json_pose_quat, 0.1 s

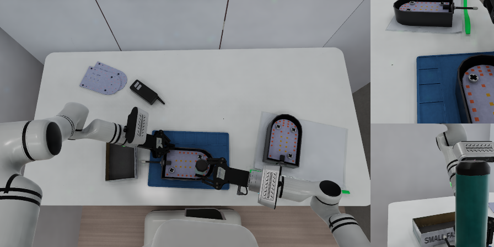R 230 -25 132, 21 95 -23, 98 -21 1, 32. L 312 75 51, -3 -71 -71, -100 4 0, 3. Camera 157 -2 852, 28 4 -96, 2 -100 -3
{"right": {"position": [0.230, -0.025, 0.132], "rotation": [0.386, -0.611, -0.494, -0.484], "gripper": 0.032}, "left": {"position": [0.312, 0.075, 0.051], "rotation": [0.275, 0.641, -0.666, 0.265], "gripper": 0.003}}

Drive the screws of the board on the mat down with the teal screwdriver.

{"right": {"position": [0.228, -0.028, 0.124], "rotation": [0.378, -0.617, -0.500, -0.476], "gripper": 0.000}, "left": {"gripper": 0.000}}
